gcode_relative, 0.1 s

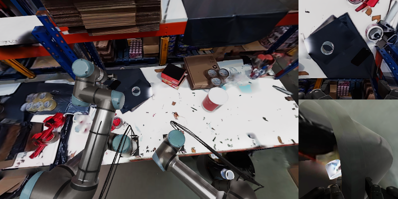R -352 -584 450, 49 -45 -75, -54 51 -67, 46. L 372 236 1171, 49 -1 -87, 3 100 1, 88. Camera -146 -6 1815, 47 -2 -88, -9 -100 -2

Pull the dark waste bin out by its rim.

T1 G91 G1 X-4.7 Y4.2 Z0.2 A0.0 B0.0 C0.0 S28.3
